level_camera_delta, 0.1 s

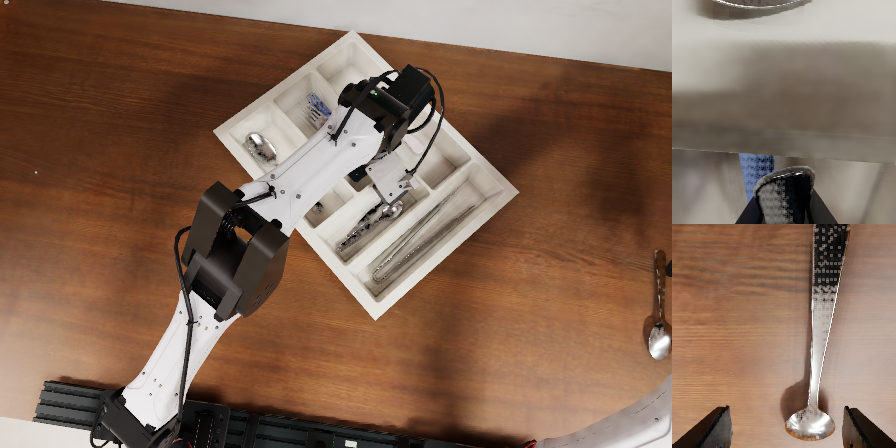R 546 659 104, -6 99 -14, 98 3 -18, 45. L 44 713 321, -8 97 24, -75 10 -65, 14. Camera 747, 0 96 27, 100 0 0

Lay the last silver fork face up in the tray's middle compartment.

R510502492498500498501 L491514494498499504486
